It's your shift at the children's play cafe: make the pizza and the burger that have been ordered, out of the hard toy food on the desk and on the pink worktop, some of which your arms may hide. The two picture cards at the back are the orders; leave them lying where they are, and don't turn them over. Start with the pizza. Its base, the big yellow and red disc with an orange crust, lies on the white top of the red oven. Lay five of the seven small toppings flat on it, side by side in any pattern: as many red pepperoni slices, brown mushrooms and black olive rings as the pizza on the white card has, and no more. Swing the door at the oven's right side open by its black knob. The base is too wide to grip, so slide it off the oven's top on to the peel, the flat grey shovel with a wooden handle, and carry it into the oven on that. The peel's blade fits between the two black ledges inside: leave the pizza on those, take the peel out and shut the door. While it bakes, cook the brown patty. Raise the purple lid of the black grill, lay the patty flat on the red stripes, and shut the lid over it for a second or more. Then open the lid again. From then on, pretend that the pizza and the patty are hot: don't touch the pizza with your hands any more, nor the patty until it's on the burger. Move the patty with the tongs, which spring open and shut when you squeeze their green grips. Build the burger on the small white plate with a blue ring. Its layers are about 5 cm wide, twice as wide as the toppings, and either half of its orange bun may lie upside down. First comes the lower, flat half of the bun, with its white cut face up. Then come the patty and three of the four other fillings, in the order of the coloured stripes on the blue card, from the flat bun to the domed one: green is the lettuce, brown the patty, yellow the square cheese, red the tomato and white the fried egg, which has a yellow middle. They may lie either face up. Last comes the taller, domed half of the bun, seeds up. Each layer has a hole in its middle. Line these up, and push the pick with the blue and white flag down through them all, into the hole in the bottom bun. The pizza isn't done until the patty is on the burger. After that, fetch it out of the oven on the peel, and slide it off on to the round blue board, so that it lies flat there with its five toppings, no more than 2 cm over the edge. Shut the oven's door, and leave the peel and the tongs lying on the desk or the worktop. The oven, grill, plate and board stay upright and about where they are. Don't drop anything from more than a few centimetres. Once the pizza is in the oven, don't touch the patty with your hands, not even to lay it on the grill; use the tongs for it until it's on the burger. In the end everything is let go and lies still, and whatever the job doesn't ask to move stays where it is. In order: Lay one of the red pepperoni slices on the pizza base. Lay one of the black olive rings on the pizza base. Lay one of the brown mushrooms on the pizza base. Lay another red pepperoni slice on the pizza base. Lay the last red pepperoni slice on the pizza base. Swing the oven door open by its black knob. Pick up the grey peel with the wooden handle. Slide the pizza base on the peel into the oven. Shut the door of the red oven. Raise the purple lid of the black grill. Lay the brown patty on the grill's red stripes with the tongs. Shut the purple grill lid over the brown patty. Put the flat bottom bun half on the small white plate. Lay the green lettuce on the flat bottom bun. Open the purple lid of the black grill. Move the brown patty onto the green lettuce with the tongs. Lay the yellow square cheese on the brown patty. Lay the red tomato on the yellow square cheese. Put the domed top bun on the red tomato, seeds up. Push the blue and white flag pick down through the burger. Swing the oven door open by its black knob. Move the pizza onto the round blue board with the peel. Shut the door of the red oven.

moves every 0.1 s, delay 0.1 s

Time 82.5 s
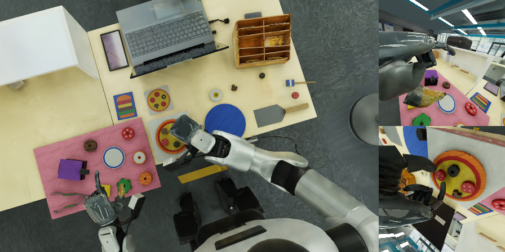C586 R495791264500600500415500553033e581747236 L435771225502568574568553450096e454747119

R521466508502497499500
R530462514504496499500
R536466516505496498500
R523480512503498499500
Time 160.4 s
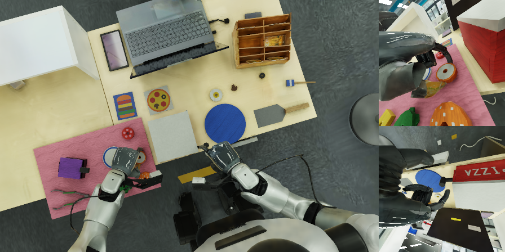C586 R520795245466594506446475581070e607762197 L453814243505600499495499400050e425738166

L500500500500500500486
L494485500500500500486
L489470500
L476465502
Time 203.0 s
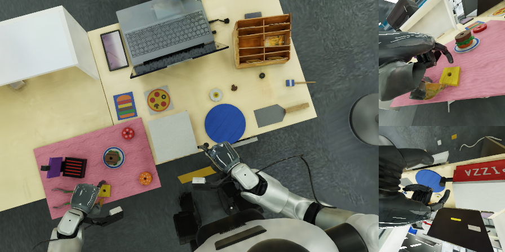C586 R520795245466594506446475581071e607762197 L418813210504600500498500400059e414725146

L501504501500501500489
L501502501500501500489
L501501501500500500483
L501501500500500500488
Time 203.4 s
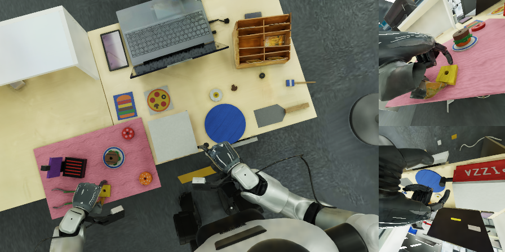C586 R520795245466594506446475581071e607762197 L418814210505600500497500400046e415726147

L500501500500500500484
L500501500500500500487
L500501500499500500487
L500501500499500500487
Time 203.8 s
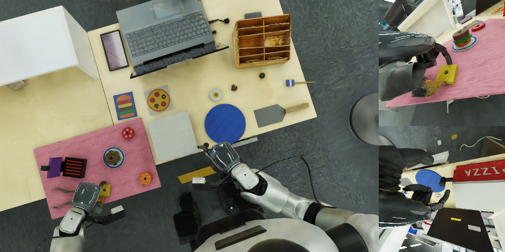C586 R520795245466594506446475581071e607762197 L418814210505600500497500400044e414726147

L503482509
L505463518
L505455531
L504459539
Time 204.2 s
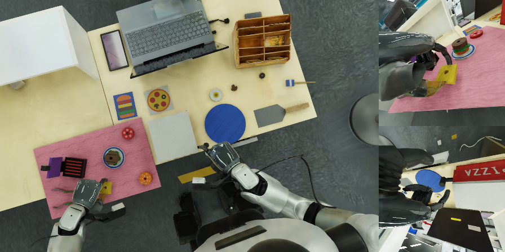C586 R520795245466594506446475581071e607762197 L420804216505600498497498400044e412722147

L504475527
L500489511
hold
hold
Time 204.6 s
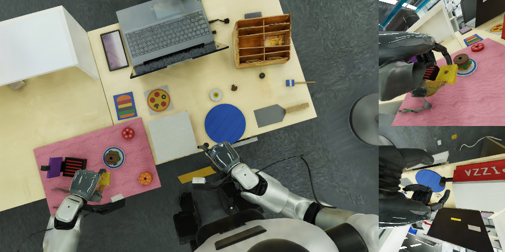C586 R520795245466594506446475581071e607762197 L421798223505600499497499400044e411720149

L502501512500499500490e503506507
L508504539e510519526
L517504562e517527543
L521500557502500498490e516522540
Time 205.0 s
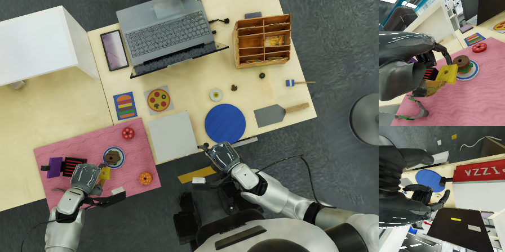C586 R520795245466594506446475581071e607762197 L423800235503600497499497400044e413723155

L515497531e509510521
L505498509
hold
hold
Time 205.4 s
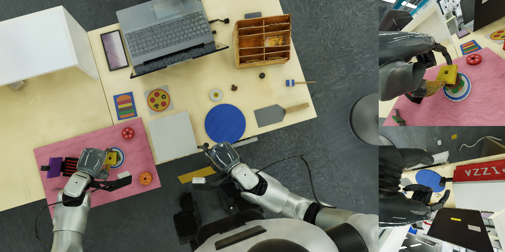C586 R520795245466594506446475581071e607762197 L427800242505600499499499400044e416728162

hold
L499503500
L500507499
L502508499
L502508498
L502505499500500500508
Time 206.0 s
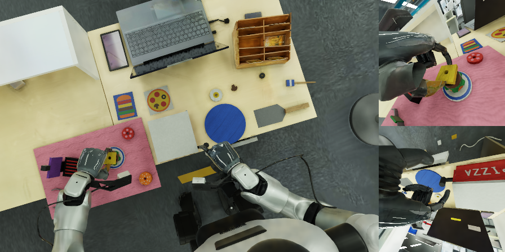C586 R520795245466594506446475581071e607762197 L426802242505600499499499400044e416728163

L502502499
L502501499500501500514
L502501500500501499509
L501500500500500499515
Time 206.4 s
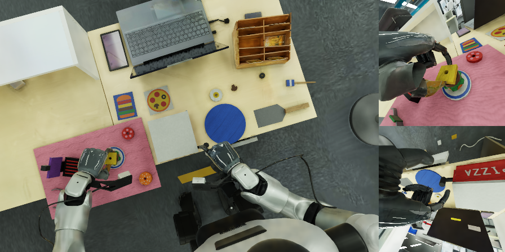C586 R520795245466594506446475581071e607762197 L426803242505600499499499400045e417729163

L501499500500500500516
L501499500500500500510
hold
L499489499
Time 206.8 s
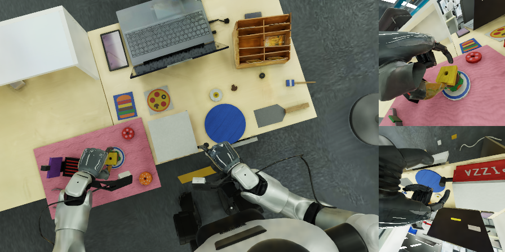C586 R520795245466594506446475581071e607762197 L427802242505600499499499400058e416728162

L499477499
L498481501
L497493501
hold
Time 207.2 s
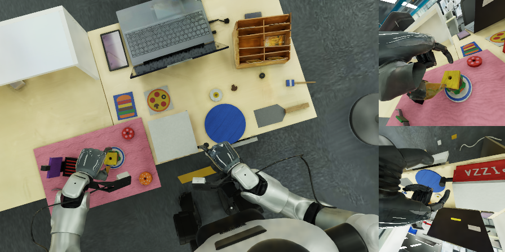C586 R520795245466594506446475581071e607762197 L426797242505600499499499400058e415726161

hold
L503499508501498500500e503504503
L511498526502494499500e512514512
L523499544503488496500e523526522
L533500552503484493500e534532527
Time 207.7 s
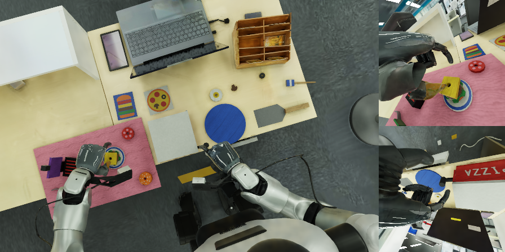C586 R520795245466594506446475581071e607762197 L428795252506600502509502400058e419731165

L537501547501484491500e539532527
L535503536499486490500e537527523
L527504521499490493500e526517515
L515503508500496497500e512508506
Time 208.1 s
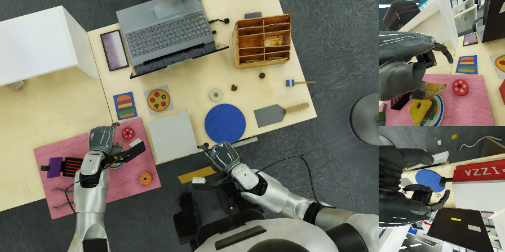C586 R520795245466594506446475581071e607762197 L439796267515599505530500404058e430740173

L505502501
hold
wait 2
L501511499
L502521499
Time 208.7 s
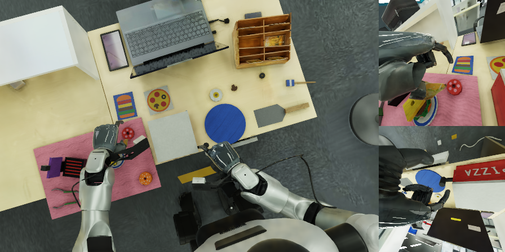C586 R520795245466594506446475581071e607762197 L440797267516599506530501405058e433742175

L503524498
L503520500
L502518501
L502517502
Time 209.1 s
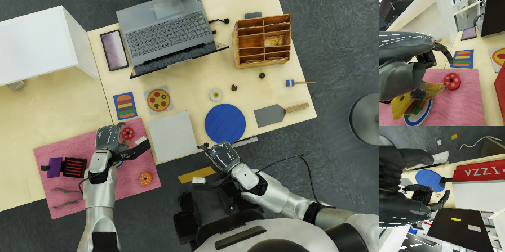C586 R520795245466594506446475581071e607762197 L440807266516599505530500405058e436743178

L502517501
L502517501
L502512501
L502507502
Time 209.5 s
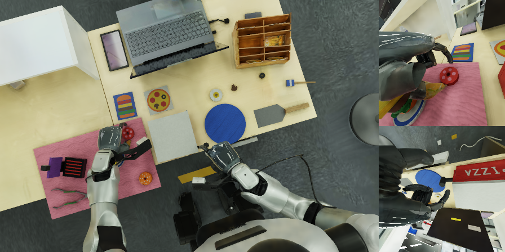C586 R520795245466594506446475581071e607762197 L440813266516599505530500405058e440744181

L501502502500500499486
L501501502500500499486
L501500501500500500477
L500500501500500500485
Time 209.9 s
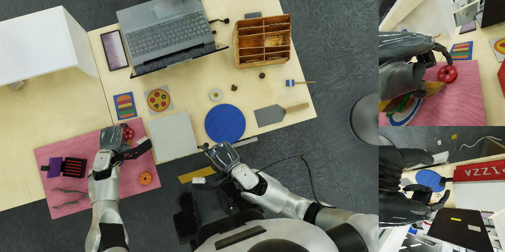C586 R520795245466594506446475581071e607762197 L440814266516599505530500405046e441743183

L500500501500501500490
L500500500500500500490
L498484496500500500490
L496468492
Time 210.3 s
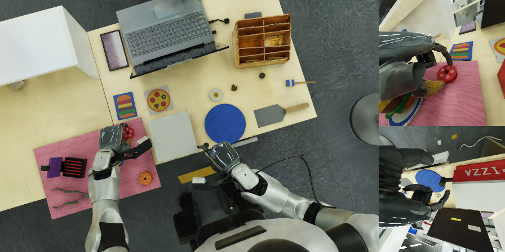C586 R520795245466594506446475581071e607762197 L442812267517598504530499404046e439743180

L485466482
L481470474
L480473471
L480472471
